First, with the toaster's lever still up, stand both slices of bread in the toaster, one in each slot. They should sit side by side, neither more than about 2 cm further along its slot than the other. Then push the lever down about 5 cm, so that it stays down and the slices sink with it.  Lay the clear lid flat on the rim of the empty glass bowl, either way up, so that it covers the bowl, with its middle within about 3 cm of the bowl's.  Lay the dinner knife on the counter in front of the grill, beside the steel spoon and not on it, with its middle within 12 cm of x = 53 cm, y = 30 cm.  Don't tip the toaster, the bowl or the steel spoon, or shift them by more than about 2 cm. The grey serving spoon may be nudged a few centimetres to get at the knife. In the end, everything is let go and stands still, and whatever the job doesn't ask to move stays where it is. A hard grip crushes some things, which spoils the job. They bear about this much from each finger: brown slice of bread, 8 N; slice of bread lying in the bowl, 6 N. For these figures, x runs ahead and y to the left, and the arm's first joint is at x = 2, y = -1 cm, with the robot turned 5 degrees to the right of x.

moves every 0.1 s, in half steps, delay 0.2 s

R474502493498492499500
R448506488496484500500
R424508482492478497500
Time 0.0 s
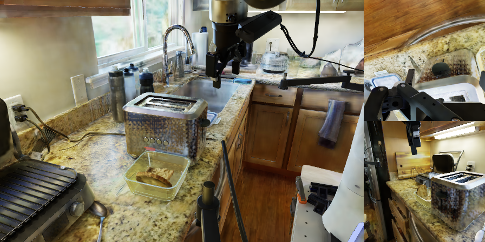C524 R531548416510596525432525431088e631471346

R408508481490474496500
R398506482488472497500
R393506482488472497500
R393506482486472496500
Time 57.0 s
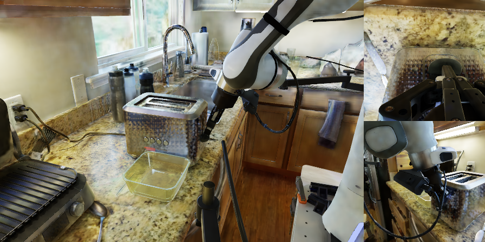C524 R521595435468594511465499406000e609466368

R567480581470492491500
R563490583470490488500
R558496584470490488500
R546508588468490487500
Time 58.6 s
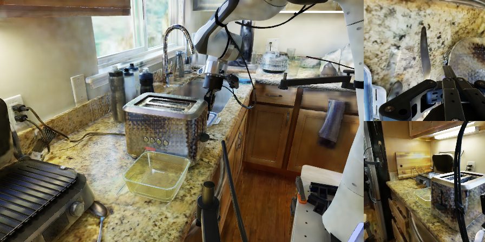C524 R522601474480589459475455414000e577484405

R410526511484502492500
R411522505484504492500
R412522501485506493500
R434534496488506492500
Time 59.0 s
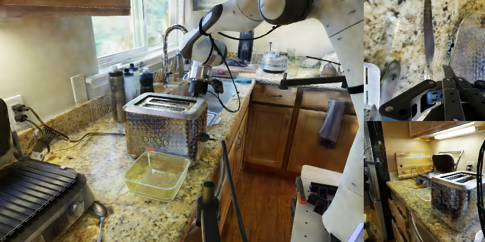C524 R508606476481587454478450416000e569494412

R453544491489506491500
R475550487491506492500
R488552485493508493500
R495544492494508494500
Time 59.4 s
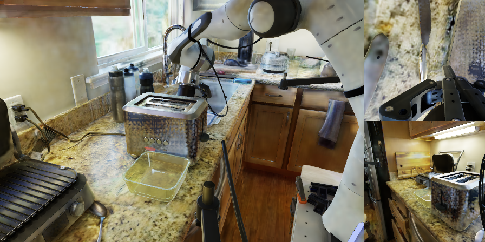C524 R497611474482585451478448418000e565501416

R498536499497508493500
R501524503497508493500
R501516506499506494500
R502510520511506490500
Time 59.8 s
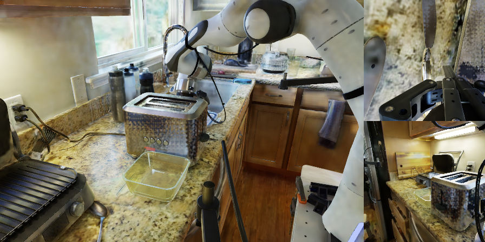C524 R496617472483584449477446419000e563504417

R501508532525508487500
R507508538534506484500
R517506537538506477500
R526506531537506476500
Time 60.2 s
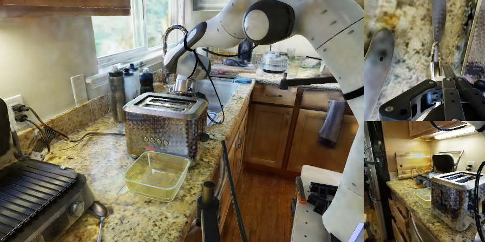C524 R494619476482588455476452415000e562504416

R530506527533506478500
R534498514522506483500
R536490507513506487500
R539472506509508482534
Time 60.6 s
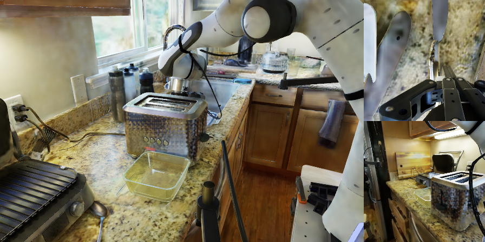C524 R493620481488595472474469408000e559502411

R540456509511510476534
R537460509513510473531
R533466507512510470522
R533478507510510469513
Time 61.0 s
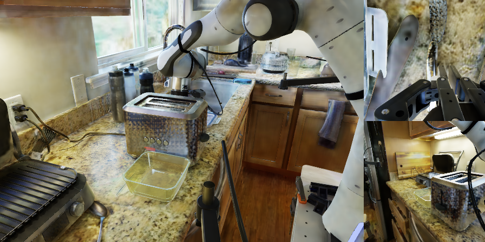C524 R494617483493597478472477407016e559500409

R536484511512510467500
R533490512508510472500
R529494511506508480500
R525498509502508485500
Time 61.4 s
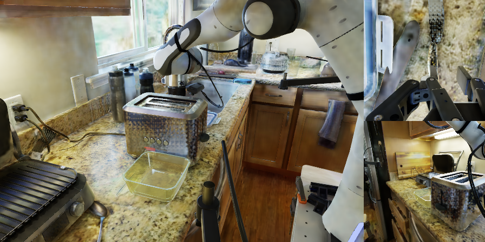C524 R496614484502599484469486406034e558499406

R527500510501508487500
R525500509501508487500
R523500508501506487500
R517500506501506491500
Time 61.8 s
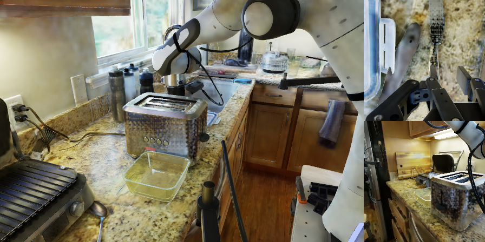C524 R497613484505599486468488406034e557499405

R508502505502504494500
R504502505
hold
hold
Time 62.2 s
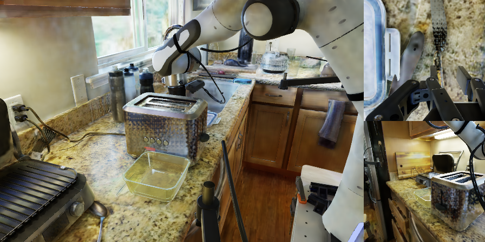C524 R499613485510599486465491407034e557499406

hold
hold
hold
hold
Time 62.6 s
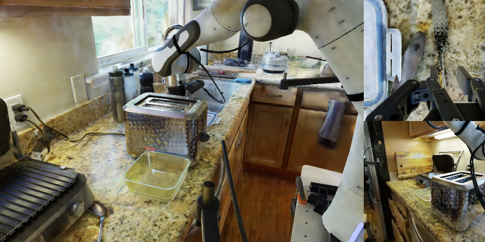C524 R499613486510599487464491407034e557500406

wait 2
R492512502505494503500
R486526507510486506500
R482536510512484508500
R484542506512484508500
R492536502508488505500
R498526499504492505500
R499514497504494505466
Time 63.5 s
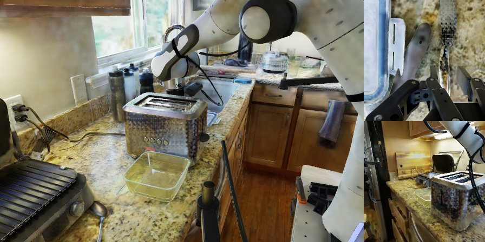C524 R497617487509599491468494405034e556501406

R499506497504494505466
R499504497504494505469
R500504496502494504479
R500506496502494504488
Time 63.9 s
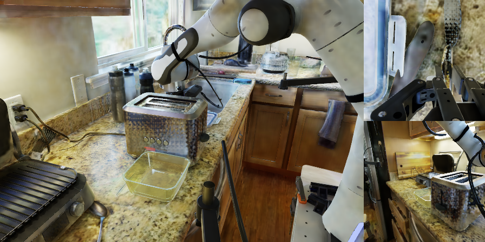C524 R497619488509599492469495405016e555502406

R503506492
R503506492
R503506492
R503506492
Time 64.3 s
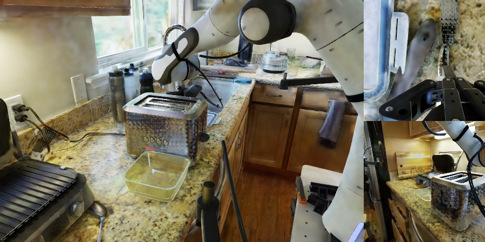C524 R496619488508600493471496404000e555501406

R503506492
R503506492
R503506492
R502506494
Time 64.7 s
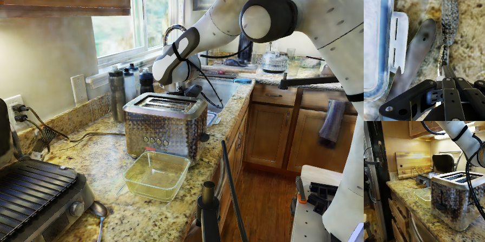C524 R497619488507600494472496404000e556500406

R503458495
R505410496
R508364495
R508326498
R508354498
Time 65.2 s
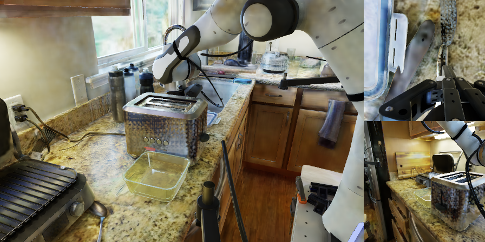C524 R497616487507600494473496404000e557499405

R513352499
R515352498499506497500
R518342495500506496500
R518326490500508496500
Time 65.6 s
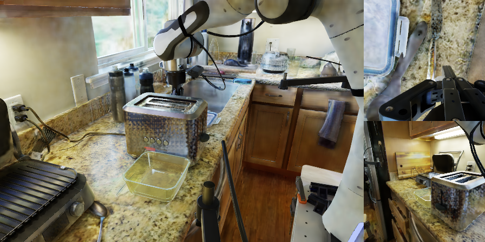C524 R497596486505600493475495403000e563490401

R513332468500514496500
R508344446500518496500
R502382426500524496500
R497416415500526496500
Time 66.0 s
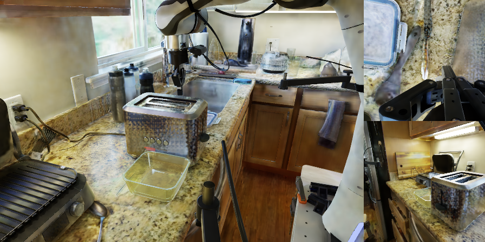C524 R499575483505600493474494404000e570484397

R497450408500530496500
R499470405500530496500
R499478405500532496500
R498478406502532497500
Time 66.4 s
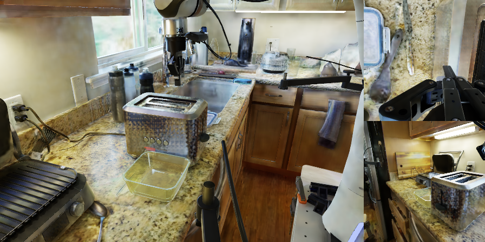C524 R496564470505600492464494407000e575478391

R494476409503532499500
R493476410504532500500
R493476410504532500500
R493476410504532500500
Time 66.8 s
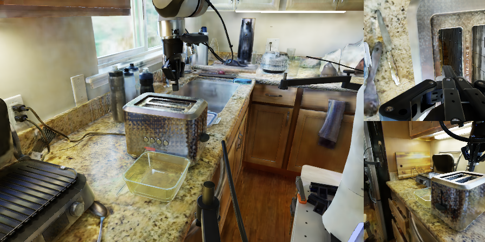C524 R494565455506599490453494412000e580474385

R492476412504532500500
R491476414504532500500
R492478416504532500500
R492478416504534500500
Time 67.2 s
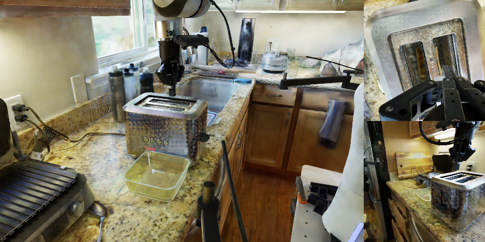C524 R492564440505599490443494418000e585471380

R490478415504534500500
R489478417504534500500
R489478417503532502500
R488480419503532502500
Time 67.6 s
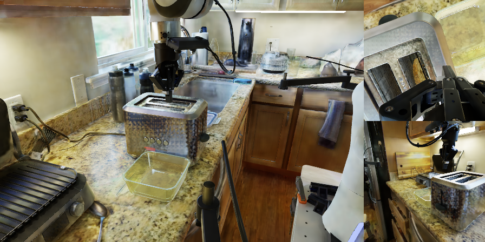C524 R490564425504599489433495426000e590469377

R485484419502532501500
R483486418502532501500
R481494419502532501500
R478498419502532501500
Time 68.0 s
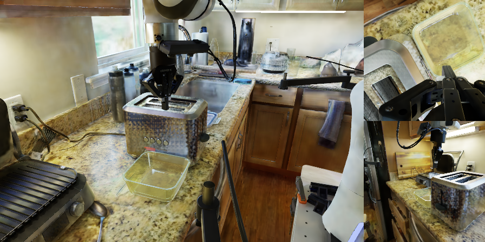C524 R487565411503599490424495435000e593468374

R477506421502530501500
R473510423500528500500
R472518425499528502500
R468522427499528502500
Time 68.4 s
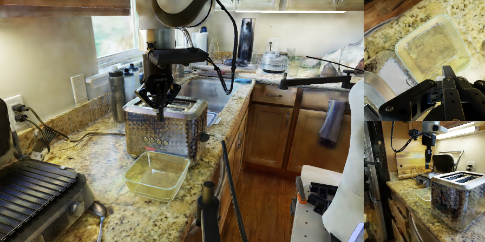C524 R485568397502600491418496443000e594467371

R464530430499526502500
R460536432497524501500
R457544434497522501500
R453550437496522500500
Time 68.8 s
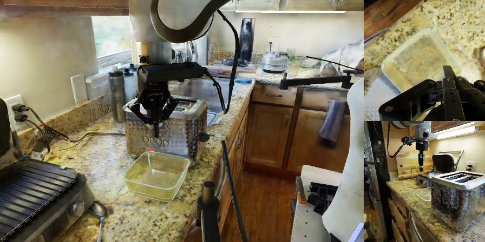C524 R482573385501600492413497450000e593468370

R452554438494522501500
R451556440494522501500
R451556440496520500500
R449556439496520500500
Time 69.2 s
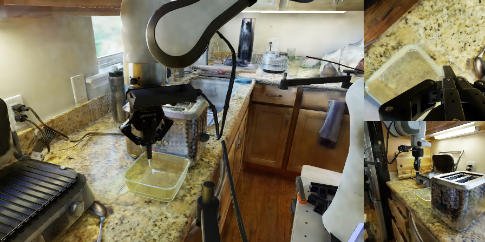C524 R478582375500600492411496455000e588469369

R447556438496520500500
R445556437496520500500
R445558441496520500500
R444560443496520500500
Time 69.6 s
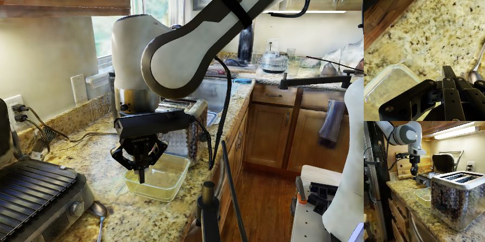C524 R475593365499600492409496460000e581471367

R445566453496518500500
R447568464496516500500
R451550476496514500500
R455544485496514500500
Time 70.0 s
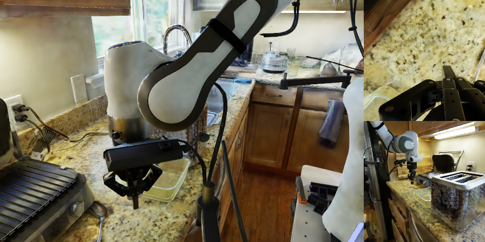C524 R472604357499600492407496463000e573474366

R459536490496512500500
R460532491497512501500
R462528492497512501500
R462522492497512501500
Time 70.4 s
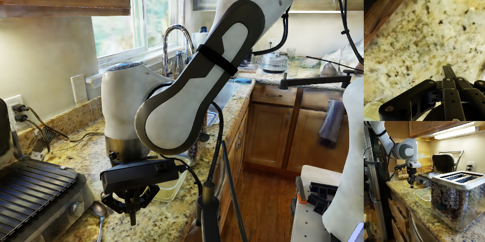C524 R471612354499600492407496465000e567478366

R463518495497512498500
R464514496497510498500
R463512498497510501500
R465512499497510501500
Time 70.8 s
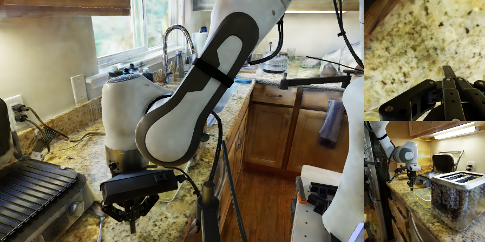C524 R470617353499600492406496465000e564480365

R466512497497510501500
R468508498497510501500
R468502498497510501500
R468498498498510499500
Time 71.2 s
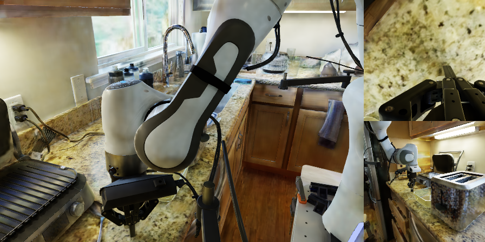C524 R470619353499600491406496465000e563481365

R469494499497510498500
R467492500498510499500
R473494502497508498500
R483496501498506496500
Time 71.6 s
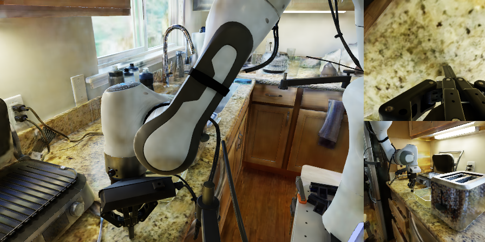C524 R469620353498600491406495466000e562482365

R492498502
R498500503
R502500504
R503500502
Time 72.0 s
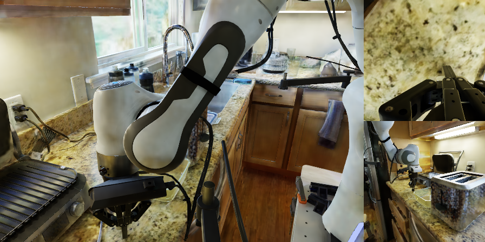C524 R465620353498600490405495469000e560483365

R503498502
R503498499
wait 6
R503498502
R503498502
R504458505499500502534
R506418506499500502534
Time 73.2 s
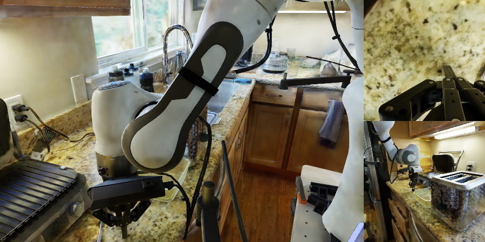C524 R465620353499600490405496469000e560483365

R510384518500496500531
R515364529500494500522
R522368552502488501513
R529380570502482501500
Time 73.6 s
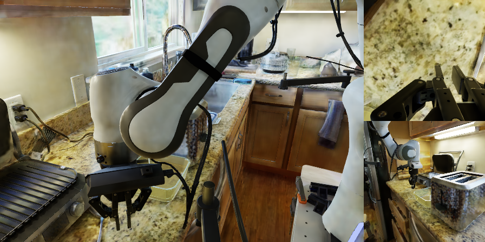C524 R465610354499600490405496469026e565480366

R534396588502476501500
R538408596502474501500
R540412597503472499500
R540414594503472499500
